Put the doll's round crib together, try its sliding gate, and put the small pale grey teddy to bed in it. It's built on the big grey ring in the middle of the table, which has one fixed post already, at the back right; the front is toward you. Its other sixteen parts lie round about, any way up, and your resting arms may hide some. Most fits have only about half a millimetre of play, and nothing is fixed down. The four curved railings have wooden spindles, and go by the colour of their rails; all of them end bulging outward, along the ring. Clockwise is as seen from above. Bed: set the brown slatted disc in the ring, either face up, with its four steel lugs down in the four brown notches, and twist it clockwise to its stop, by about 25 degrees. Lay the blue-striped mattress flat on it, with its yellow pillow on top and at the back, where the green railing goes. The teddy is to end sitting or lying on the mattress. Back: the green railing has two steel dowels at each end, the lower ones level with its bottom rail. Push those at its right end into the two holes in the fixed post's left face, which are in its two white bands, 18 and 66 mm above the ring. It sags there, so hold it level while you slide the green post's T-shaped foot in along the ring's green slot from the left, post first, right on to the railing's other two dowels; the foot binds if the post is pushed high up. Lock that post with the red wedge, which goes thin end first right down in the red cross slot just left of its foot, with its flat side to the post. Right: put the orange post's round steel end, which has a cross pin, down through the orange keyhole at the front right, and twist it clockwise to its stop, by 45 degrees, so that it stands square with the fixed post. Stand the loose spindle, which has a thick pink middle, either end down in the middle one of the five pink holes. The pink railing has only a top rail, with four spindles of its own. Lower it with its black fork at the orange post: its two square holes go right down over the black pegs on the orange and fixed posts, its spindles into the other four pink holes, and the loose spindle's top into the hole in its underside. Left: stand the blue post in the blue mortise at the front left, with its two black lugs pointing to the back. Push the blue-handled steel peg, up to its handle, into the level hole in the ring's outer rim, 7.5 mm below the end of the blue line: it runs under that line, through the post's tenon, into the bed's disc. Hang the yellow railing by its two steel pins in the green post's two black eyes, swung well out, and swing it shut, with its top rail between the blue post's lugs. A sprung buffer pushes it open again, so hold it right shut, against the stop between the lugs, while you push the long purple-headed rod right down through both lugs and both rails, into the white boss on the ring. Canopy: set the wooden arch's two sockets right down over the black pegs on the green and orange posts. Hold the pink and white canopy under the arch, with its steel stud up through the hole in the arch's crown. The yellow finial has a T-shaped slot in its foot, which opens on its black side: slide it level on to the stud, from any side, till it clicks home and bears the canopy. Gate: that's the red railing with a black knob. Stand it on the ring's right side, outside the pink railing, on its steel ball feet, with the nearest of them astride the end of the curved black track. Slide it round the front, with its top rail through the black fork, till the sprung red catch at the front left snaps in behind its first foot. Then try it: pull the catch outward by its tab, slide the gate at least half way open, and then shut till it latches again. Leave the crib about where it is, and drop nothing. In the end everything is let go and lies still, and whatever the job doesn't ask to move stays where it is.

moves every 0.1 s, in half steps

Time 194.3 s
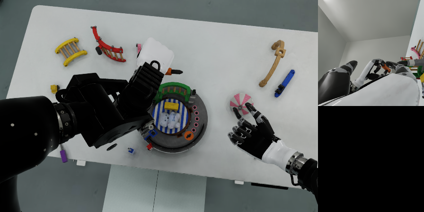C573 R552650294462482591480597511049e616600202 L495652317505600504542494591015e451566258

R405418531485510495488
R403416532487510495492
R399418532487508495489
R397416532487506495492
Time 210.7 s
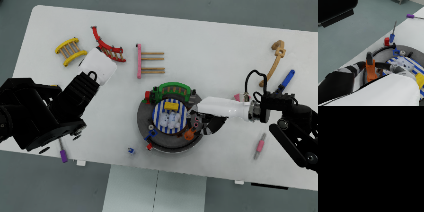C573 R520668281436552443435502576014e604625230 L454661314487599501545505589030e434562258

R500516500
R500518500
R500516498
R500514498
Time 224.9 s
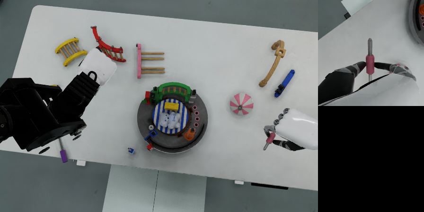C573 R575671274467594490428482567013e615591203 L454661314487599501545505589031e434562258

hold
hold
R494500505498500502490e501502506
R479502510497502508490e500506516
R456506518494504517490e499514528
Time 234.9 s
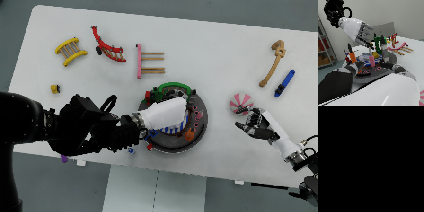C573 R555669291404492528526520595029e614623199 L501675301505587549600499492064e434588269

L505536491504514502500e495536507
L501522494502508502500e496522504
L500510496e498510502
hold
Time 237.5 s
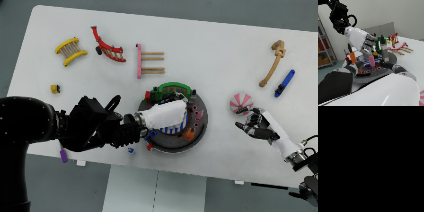C573 R555669291404492528526520595029e614623199 L502684304507586550599500487045e435598271

L500502498500500500460
L500502498498500500460
L500502498498500500460
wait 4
L502498498
L504496498500498500490
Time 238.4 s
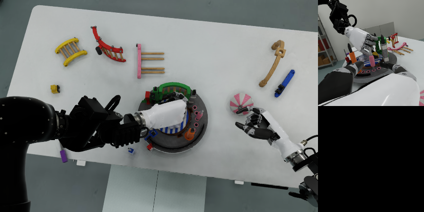C573 R555669291404492528526520595029e614623199 L502684304506587550599500488045e435598271

L506498495500494500490
L509498493500492500490
L508498495
L506498495
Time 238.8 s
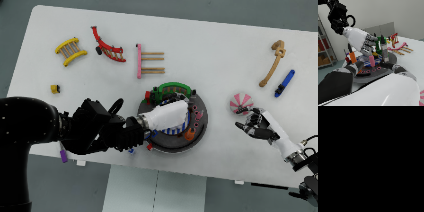C573 R555669291404492528526520595029e614623199 L503684303504586550600500492045e436598271

hold
hold
hold
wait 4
L500498502500500498525
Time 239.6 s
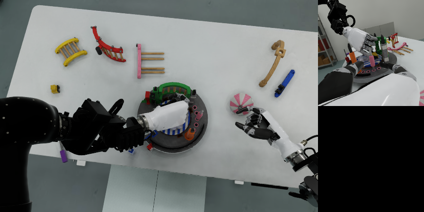C573 R555669291404492528526520595029e614623199 L503684302504587550600500492045e437598271

L500498502500500498525
L498500502500500500521
L498500502500500500506
hold
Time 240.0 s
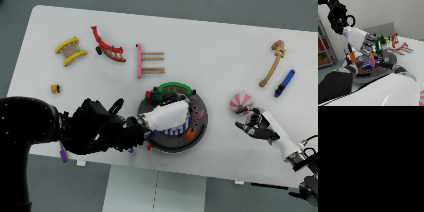C573 R555669291404492528526520595029e614623199 L503684302505587550600499492060e436597271

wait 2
L499484494
L499464486
L501438486497494492500
L501424492494490484500
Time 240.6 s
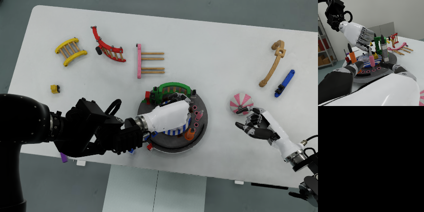C573 R555669291404492528526520595029e614623199 L503676300507588548600496494060e433592270

L502416500492484477492
L502412502489480473492e437484490
L502412502487478471489e433494489
L490424503485476473492
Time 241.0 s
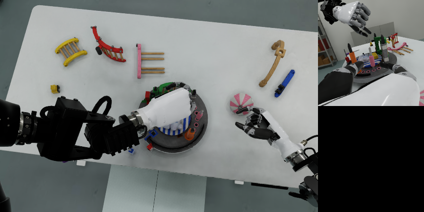C573 R555669291404492528526520595029e614623199 L505659299518589542597476509052e423588268

L494422503487478471490
L500416502487478471494
L502416500487478471490e459502488
L502416500489480471493e461508488
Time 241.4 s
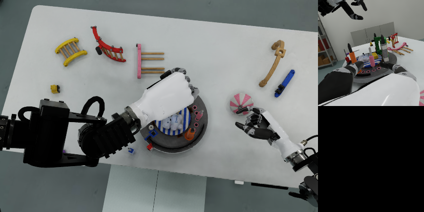C573 R555669291404492528526520595029e614623199 L506642298531587538587458526038e416586266

L492462501490486485500
L494492501496496496500
hold
hold
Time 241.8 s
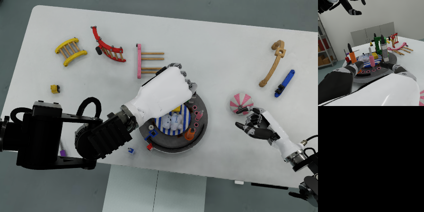C573 R555669291404492528526520595029e614623199 L505639298533587537584455530036e413587265

hold
L504500500e502504502
L512498503500500496500e505516506
L525496510499498492500e507534509
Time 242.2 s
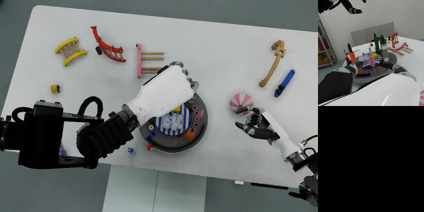C573 R555669291404492528526520595029e614623199 L507638299535586537583453530036e414589266

L534498519497496486500e511552513
L537500527494492482500e513568513
L532504535490488481500e515584511
L525510546486482479500e517598504
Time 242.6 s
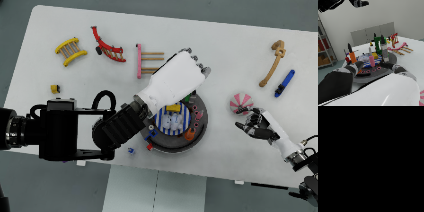C573 R555669291404492528526520595029e614623199 L514634306545581538573442537036e416603267

L508524562480476478500e516608494
L489542571474470476500e517614484
L462564580470462479500e515616472
L440588580464458479500e516614460
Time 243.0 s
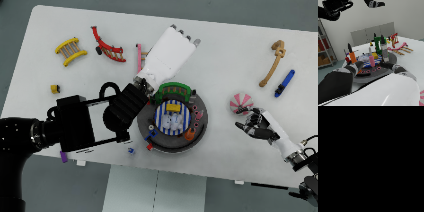C573 R555669291404492528526520595029e614623199 L511638322550578537550439561036e419624264

L419616572458456482500e515610450
L401642558454454486500e514602442
L391662537453454491500e516592436
L393668513453458493500e514578434
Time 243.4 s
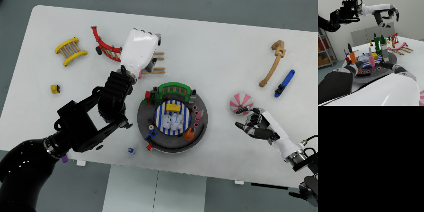C573 R555669291404492528526520595029e614623199 L491662334547583530519457588036e422642254

L401662492455464494500e512564439
L417642478461472496500e511550447
L439610472472480497500e508536457
L466570477482488498500e505522473
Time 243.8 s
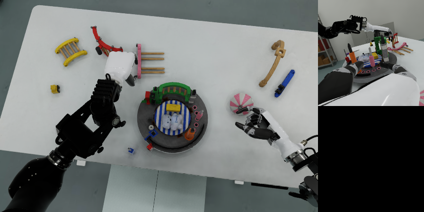C573 R555669291404492528526520595029e614623199 L476685332544587520501478598036e424651245

L489530487492494499500e503510488
L500508496
hold
hold
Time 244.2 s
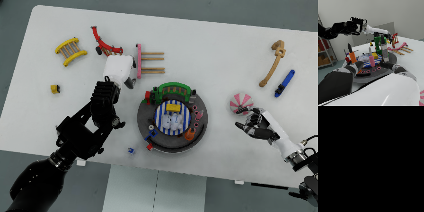C573 R555669291404492528526520595029e614623199 L475688331544588518499480598036e424652243

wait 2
L504506500
L506510499
L506512501
L506510503e495492511
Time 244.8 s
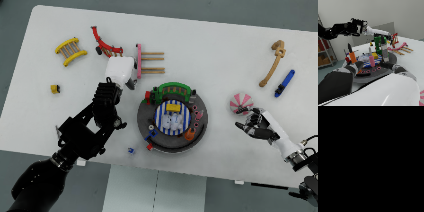C573 R555669291404492528526520595029e614623199 L476690330545588518499481598036e425652243

L506506503e493490513
L497500508
L501504506
L502504504
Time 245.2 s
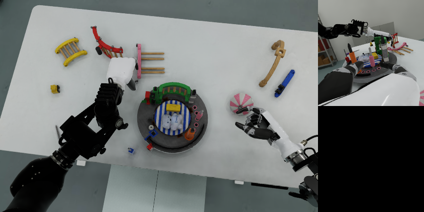C573 R555669291404492528526520595029e614623199 L476691331544588518499481598036e425651245

L504502504
L504502504
L506504501
L506506503e497492508
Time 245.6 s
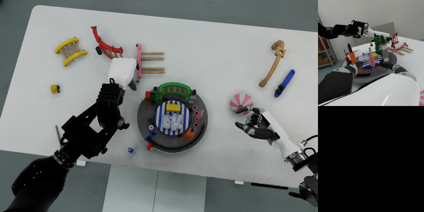C573 R555669291404492528526520595029e614623199 L478693331545588518499481598036e425651245

L506506503e497492510
L497500508
L500500504
L502502504
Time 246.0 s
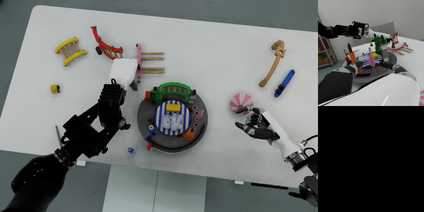C573 R555669291404492528526520595029e614623199 L478694331545588518499481598036e425650246

L502500504500502500466
L502498502500502500466
L500498500500500500484
L500500500500500500484
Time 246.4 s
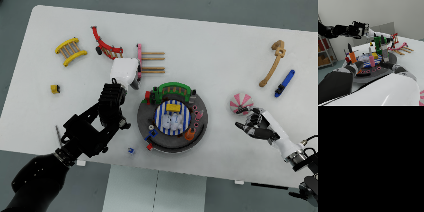C573 R555669291404492528526520595029e614623199 L478694332545588518499480598020e425650246

L500500500500500500484
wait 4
L500478500
L500456500
L500440504
L500436504
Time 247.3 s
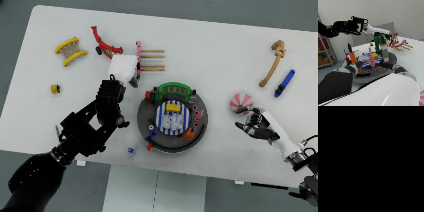C573 R555669291404492528526520595029e614623199 L478686331545588517499482598020e424649247

L500460504
L500482504
L500496502
L500496502
L500496502
L500496502
L500496502
L500496502
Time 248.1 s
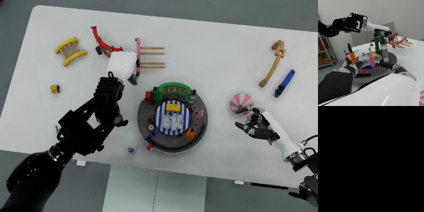C573 R555669291404492528526520595030e614623199 L478683331545588518499481598020e423648248

hold
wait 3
L502500500e498498502
L508502497496506496490e491492507
L515502492489514491490e481482514
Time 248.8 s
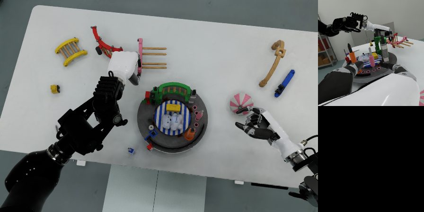C573 R555669291404492528526520595030e614623199 L480683331548587514502483599020e422647249

L515500488485518487490e472472521
L513494489482518484490e466462525
L507486489482518480490e462456526
L499474494482516478490e460450526
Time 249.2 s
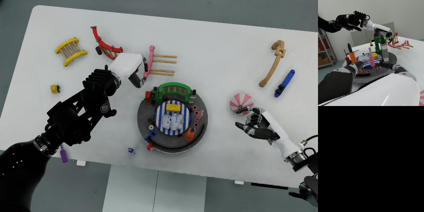C573 R555669291404492528526520595030e614623199 L484682327561579494515496599020e416640253

L494462497482512478490e460448524
L490452499484508477490e462448520
L488448501488506475490e465452513
L484452506490502479490e469458509
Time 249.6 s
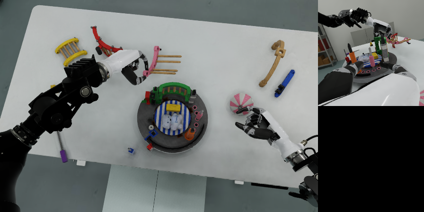C573 R555669291404492528526520595030e614623199 L483673325573565480522505597020e409631257

L483460510492500485490e478468506
L489472509497500490490e486480503
L492490505e494490501
L496498502
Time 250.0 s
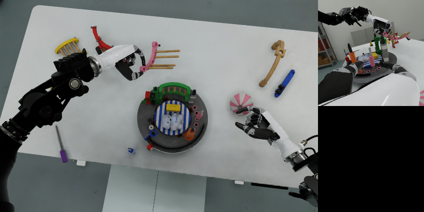C573 R555669291404492528526520595030e614623199 L481668326577560478523506597020e406627258

hold
hold
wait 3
L500500498e500498500
L504496496496500498490e498492502
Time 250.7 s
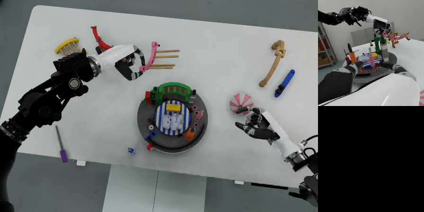C573 R555669291404492528526520595030e614623199 L481668326577559478523507597020e406626258

L507488491492500497490e499484508
L507480487488502497490e497474510
L507476485484502498490e497466512
L506468483480500496490e497460514
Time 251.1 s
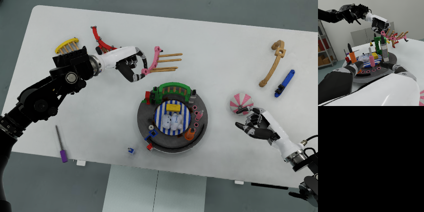C573 R555669291404492528526520595030e614623199 L483665323579554470524518596020e406621260

L504464482478500496490e495454515
L504458480478500496490e495450513
L502454480478498496490e495446511
L500450476476498496490e493444507
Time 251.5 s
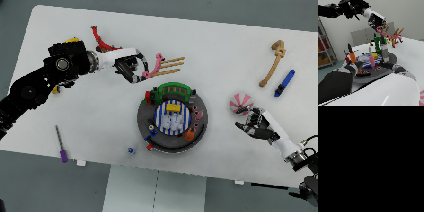C573 R555669291404492528526520595030e614623199 L484658317581544461524535590019e405612262

L498446476475498494490e492444505
L496444476477498494490e492446503
L494444478479496494490e492448499
L496444480479496494490e494452497
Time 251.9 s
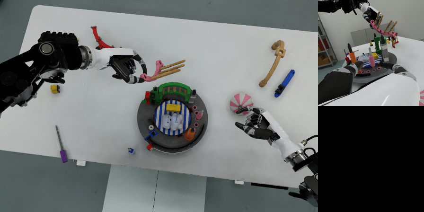C573 R555669291404492528526520595030e614623199 L483648312584532456524551583019e404602262

L496448482481498494490e496458496
L494452484485498493490e495462494
L495460488487496495490e493470495
L497468492492498497490e495478494
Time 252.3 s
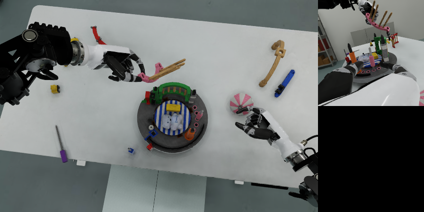C573 R555669291404492528526520595030e614623199 L483640309586524455525558577019e403595262

L497482494e498486496
L498492498e498494498
hold
hold
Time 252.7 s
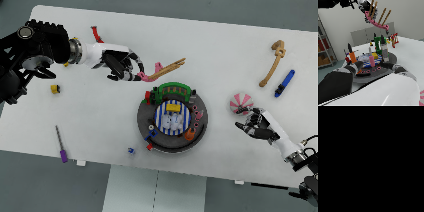C573 R555669291404492528526520595030e614623199 L482637309586523454525559577019e403594261

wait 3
L502500500498498498490e500502500
L508496497496498496490e500500500
L514490497495496494490e502496500
L520484496493494491490e502492500
